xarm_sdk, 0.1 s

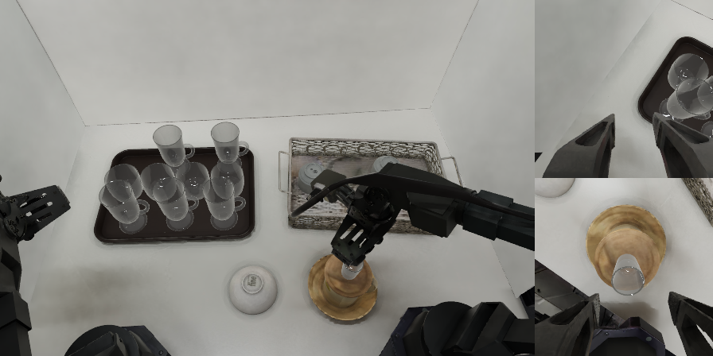R 164 -152 218, 0 1 -100, 68 -74 0, 59. L 232 424 292, 61 36 -71, 51 -86 0, 30. Camera -105 34 832, 58 -4 -81, -7 -100 0
right.set_servo_cartesian([163.9, -152.0, 218.4, -179.9, -0.4, 42.5])
right.set_gripper_position(749)
left.set_servo_cartesian([232.1, 424.2, 291.9, 179.8, -44.9, 31.1])
left.set_gripper_position(382)

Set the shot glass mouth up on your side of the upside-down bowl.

right.set_servo_cartesian([161.5, -155.8, 211.5, -179.8, 1.2, 41.9])
right.set_gripper_position(753)
left.set_servo_cartesian([232.0, 424.2, 291.9, 179.7, -44.9, 31.1])
left.set_gripper_position(393)
